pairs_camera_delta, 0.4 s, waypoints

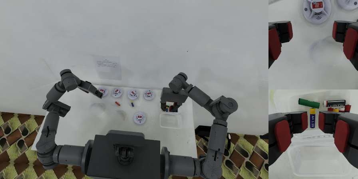R 279 164 1375, -2 53 85, 99 13 -6, 35. L -329 33 1357, 13 28 95, 89 39 -24, 106. Camera 1271, 1 -53 -85

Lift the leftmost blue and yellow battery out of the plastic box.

R: position x=+0 y=+2 z=+4 rotation rx=+0.0 ry=+0.0 rz=+0.1 grip=-6 | L: rotation rx=+0.0 ry=+0.0 rz=-0.1
